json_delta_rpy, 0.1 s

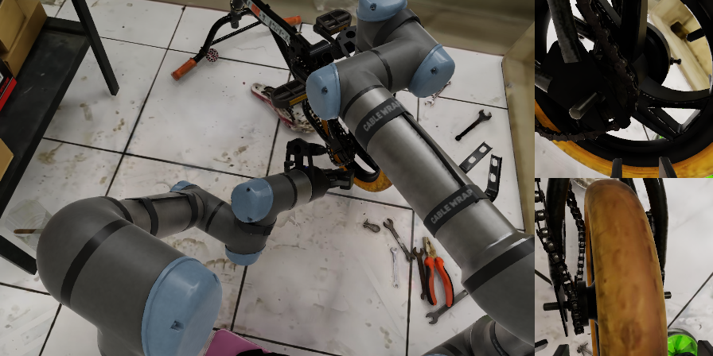R 556 -263 280, 3 -18 -98, 47 -86 17, 87. L 458 -221 171, 46 -73 -51, -44 -68 58, 28. Camera -20 0 1056, 47 -4 -88, -2 -100 3

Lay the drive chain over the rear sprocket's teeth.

{"right": {"position": {"x": -0.1, "y": 0.6, "z": 3.1}}, "left": {"position": {"x": -0.3, "y": 0.7, "z": 1.5}}}
